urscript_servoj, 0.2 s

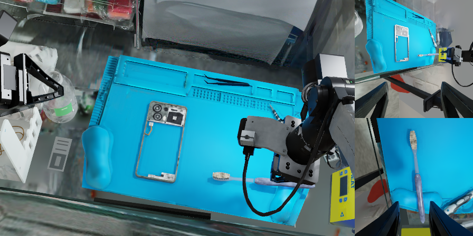R joints 5 103 82 -68 -9 -79, 329 -198 109, 0 15 -99, 99 -11 -2, 38. L joints 9 83 84 -71 45 -6, 316 184 270, 35 -65 -67, -3 -72 69, 65. Camera 0 3 852, 47 -2 -88, 12 -99 9
servoj([0.0800, 1.8039, 1.4268, -1.1869, -0.1557, -1.3758]) # right
rq_move(157) # right
servoj([0.1645, 1.4533, 1.4690, -1.2364, 0.7789, -0.0978]) # left
rq_move(85) # left

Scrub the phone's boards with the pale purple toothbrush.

servoj([0.0950, 1.8355, 1.4619, -1.1789, -0.1487, -1.4291]) # right
rq_move(159) # right
servoj([0.1924, 1.4641, 1.4477, -1.2278, 0.8446, -0.0616]) # left
rq_move(87) # left
